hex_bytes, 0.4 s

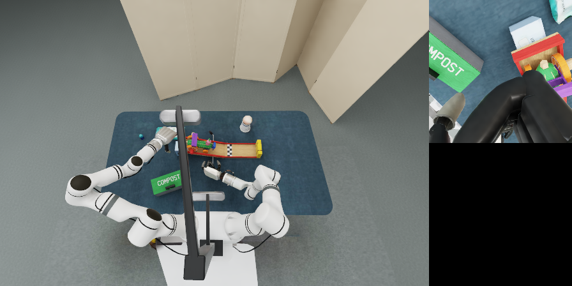R -41 1187 425, -3 65 76, -100 -1 -3, 73, tips -22 82 133, -32 148 145, -32 80 87, -42 81 67, -56 83 55. L -251 996 463, 16 98 -9, 44 1 90, 91, tips -1 75 138, 9 158 144, 18 80 84, 35 78 77, 50 82 63. Camera 1260, -2 90 43, 100 2 0

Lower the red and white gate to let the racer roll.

7CD6897BA80080080052580080080080080080080080080080080080080080080080080080080080080011D800800800800800800800800800800800800800800800
